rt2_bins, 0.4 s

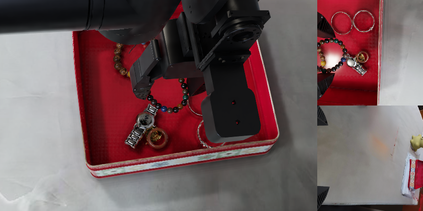R 376 -445 174, 77 28 -58, 36 -93 2, 94. L 386 -5 76, -5 25 -97, -17 95 26, 62. Camera 145 3 718, 32 0 -95, 0 -100 0

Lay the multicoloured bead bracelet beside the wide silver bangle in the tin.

0 128 128 128 128 128 128 0 172 96 89 85 119 158 134
